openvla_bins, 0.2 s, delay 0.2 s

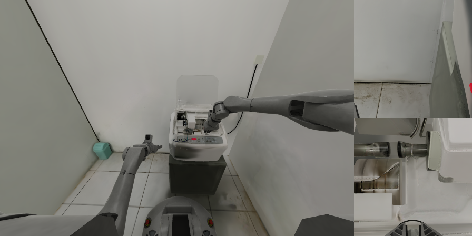R 250 117 853, 2 49 87, 100 2 -4, 12. L -194 242 865, 2 18 98, 100 0 -2, 119. Base. Camera 1452, 1 -86 -51

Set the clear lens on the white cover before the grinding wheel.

113 124 140 128 128 128 13 128 128 128 128 128 128 252 128 128 128
